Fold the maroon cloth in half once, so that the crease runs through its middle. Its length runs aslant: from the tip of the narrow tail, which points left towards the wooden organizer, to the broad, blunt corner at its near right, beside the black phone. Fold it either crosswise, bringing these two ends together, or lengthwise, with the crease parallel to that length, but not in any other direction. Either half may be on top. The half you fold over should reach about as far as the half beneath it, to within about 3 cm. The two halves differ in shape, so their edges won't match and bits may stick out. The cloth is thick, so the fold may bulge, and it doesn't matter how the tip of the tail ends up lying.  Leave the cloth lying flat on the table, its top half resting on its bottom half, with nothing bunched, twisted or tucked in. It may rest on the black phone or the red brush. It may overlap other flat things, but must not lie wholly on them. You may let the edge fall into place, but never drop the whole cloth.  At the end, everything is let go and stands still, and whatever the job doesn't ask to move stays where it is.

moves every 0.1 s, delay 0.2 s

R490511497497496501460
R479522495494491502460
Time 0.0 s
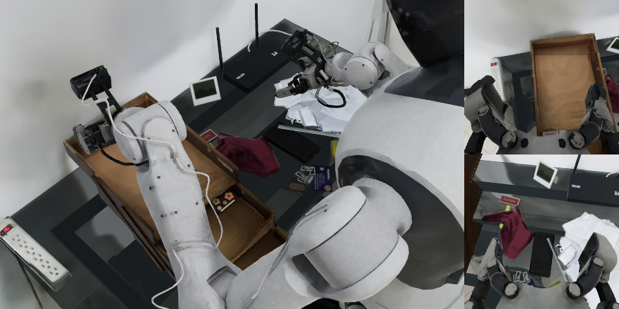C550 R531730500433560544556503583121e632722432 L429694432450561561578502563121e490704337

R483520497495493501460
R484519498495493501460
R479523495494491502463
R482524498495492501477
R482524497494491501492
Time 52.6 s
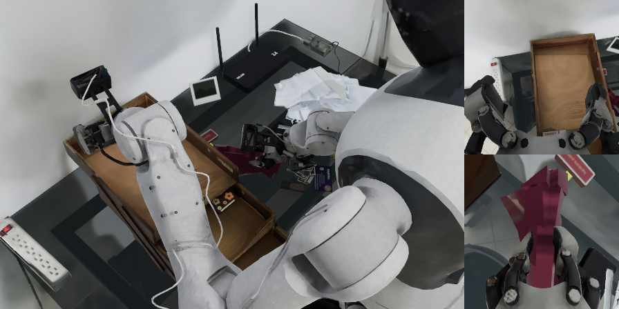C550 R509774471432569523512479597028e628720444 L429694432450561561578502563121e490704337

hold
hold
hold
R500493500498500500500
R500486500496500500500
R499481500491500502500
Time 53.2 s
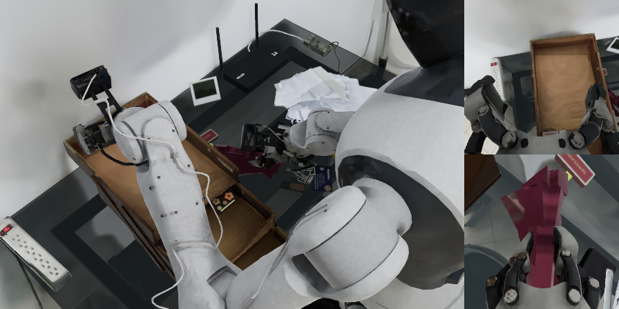C550 R509774471432570522512480597028e628720444 L429694432450561561578502563121e490704337

R499481498488499502500
R499484499485498502500
R498487497483498502500
R499491499482499502500
R499495498482498502500
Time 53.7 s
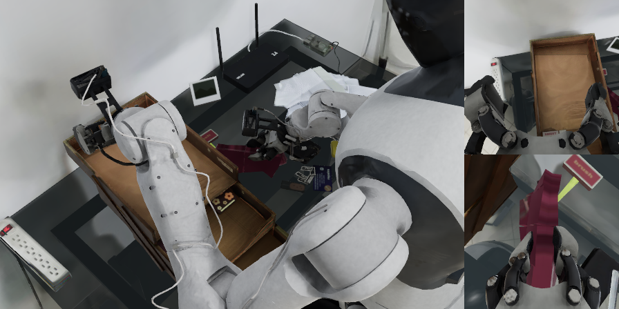C550 R509766468430571503509505599028e627720446 L429694432450561561578502563121e490704337

R499498499482498501500
R498499499482499501500
R498499499482499501500
R499501499481498500500
R499501500481499500500
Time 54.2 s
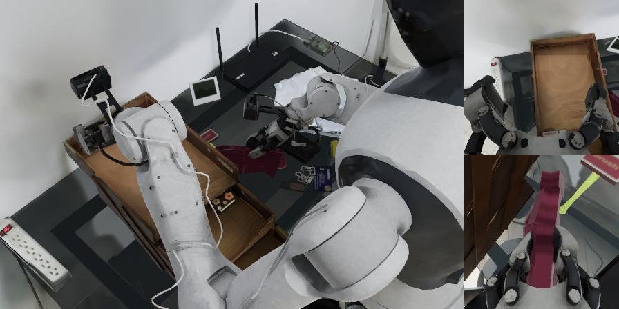C550 R508764466429567478505535593028e624719448 L429694432450561561578502563121e490704337

R498501501482501501500
R498501501490501500500
hold
R499499500
R499500499
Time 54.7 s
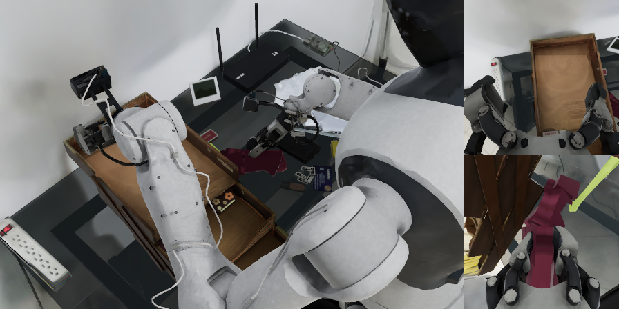C550 R508765466429558461503558581028e619719451 L429694432450561561578502563121e490704337

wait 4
R500502501499500501500
R500505502498500501500
R500507506496501501500
R500506509495501501500
R500508511493500500500
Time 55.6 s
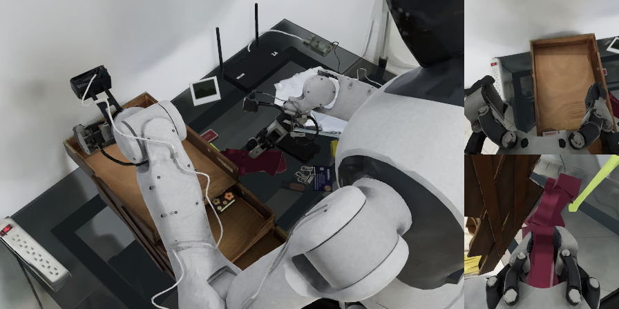C550 R508766466428557459503561580028e618719451 L429694432450561561578502563121e490704337

R501508511492500500500
R500505508495501500500
R500505506494500500500
R500505504492500501500
R501506507492501500500
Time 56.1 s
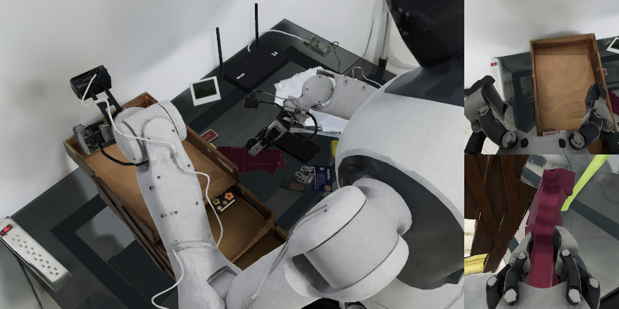C550 R509769470428551454503569572028e614718454 L429694432450561561578502563121e490704337

R501505504495500500500
R500505504495500500500
R501506503493500500500
R501508504492500499500
R502507502495500498500
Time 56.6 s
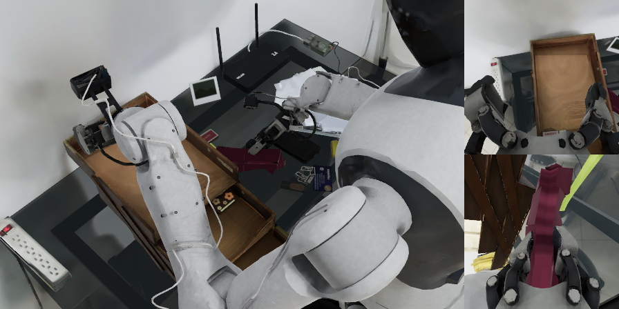C550 R508771472427544448501578563027e609716456 L429694432450561561578502563121e490704337

R503507501
R504505499
R502503499
R502502499
R502502499
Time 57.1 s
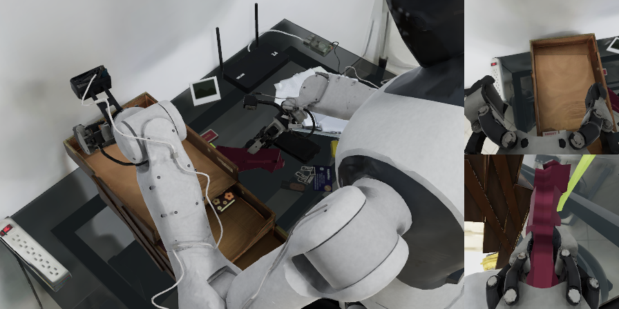C550 R508772473427541446502581558027e605715458 L429694432450561561578502563121e490704337

R502502499
R502502499
R502502499
R501502500
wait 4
R500499499501500500514
R500497498502499499511
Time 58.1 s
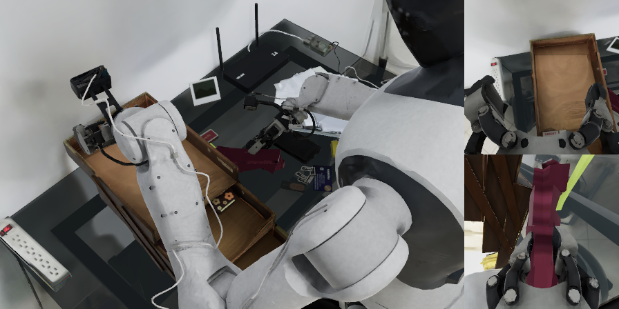C550 R508773472427541445502581558027e606715458 L429694432450561561578502563121e490704337

R500498502507500499507
R500500506511500500500
R500498510514500501500
R499496513515500501500
R499489512517500501512
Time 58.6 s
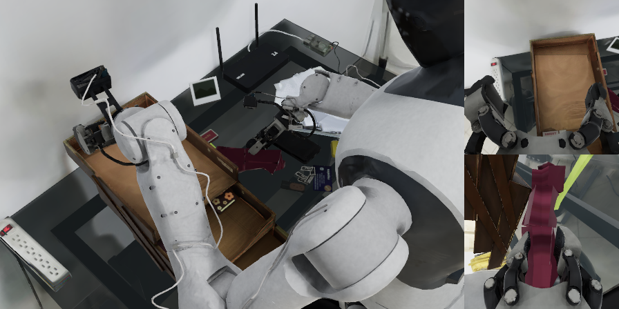C550 R509773474429551452504572570037e610716457 L429694432450561561578502563121e490704337

R499484511519500501513
R502473503519500501528
R506464496518500501522
R512460489519499502533
R517462486519499502522
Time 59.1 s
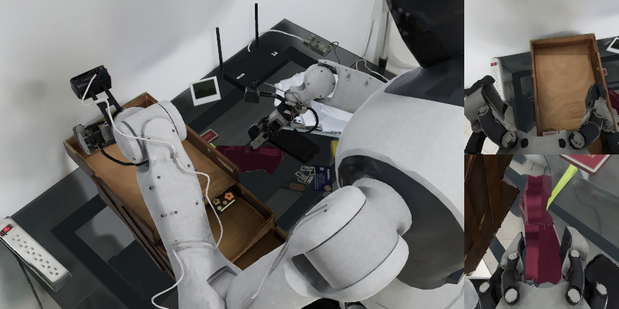C550 R511767479430564469505548588062e619717456 L429694432450561561578502563121e490704337

R518469484519499501523
R516476483519499501512
R508486487510498501507
R501493492
R499496500
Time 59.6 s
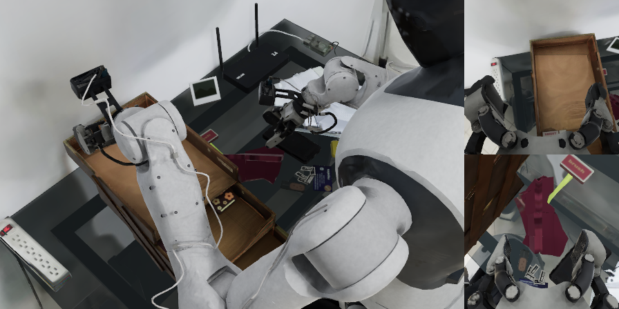C550 R519753472430571491504516599099e635716452 L429694432450561561578502563121e490704337

R498496500
R498496500
R498496500
R498497501
R499498501
R499498501
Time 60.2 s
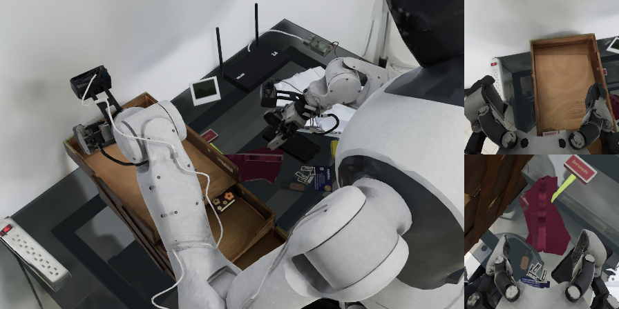C550 R519752472430571491504516599099e636716451 L429694432450561561578502563121e490704337

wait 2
R492509498508501500495
R485519495516501500495
R482524486516500500494
R482525487516500499494
R482526488517500499494
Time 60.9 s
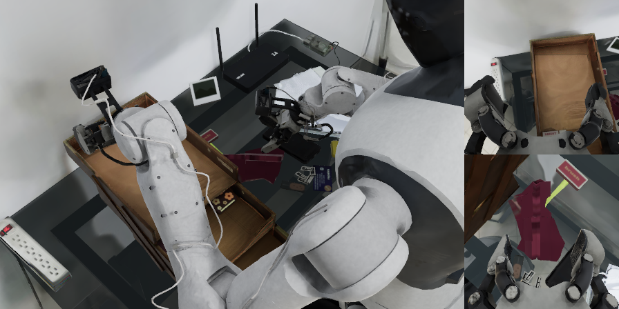C550 R515756472429571504505500600095e634717450 L429694432450561561578502563121e490704337

R483523488516500500494
R490516490509500499494
R495515494502500499494
R497515500500500500494
R500515500500500500494
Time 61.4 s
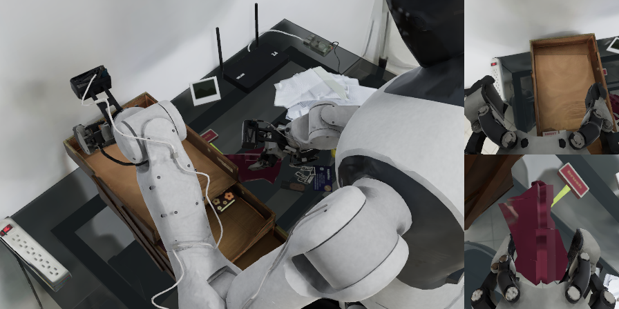C550 R507767469430568522506476597084e629720445 L429694432450561561578502563121e490704337

R500512500500500500494
R499511499500500500494
R500510499
R500509499
R499508500
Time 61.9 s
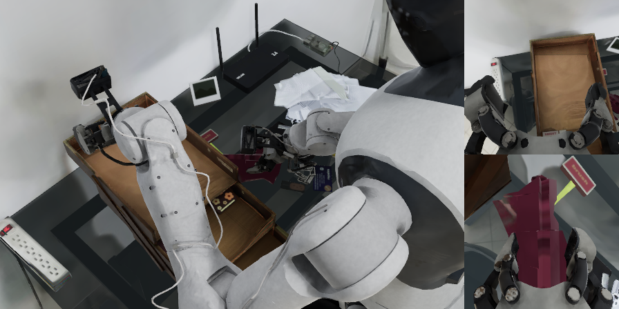C550 R507772469430568522506476597075e628720445 L429694432450561561578502563121e490704337

R499506500
R500503500500500499495
R501502499500500499495
R501502499500500499494
R500502499500500499494
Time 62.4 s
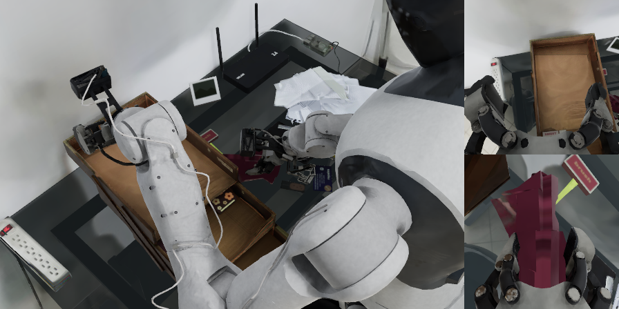C550 R507775469430568522506476597071e627720444 L429694432450561561578502563121e490704337

R500502499500500500494
R501501499500500500494
R501501499500500500494
R501501500500500499494
R501501500500500500494
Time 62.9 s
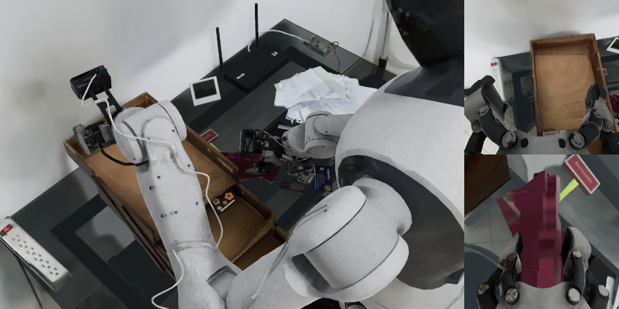C550 R507775469430568522506476597062e627720444 L429694432450561561578502563121e490704337

R500500500500500500494
R500500500500500500494
R500500500500500500494
R500500500500500500494
R500500500500500500494
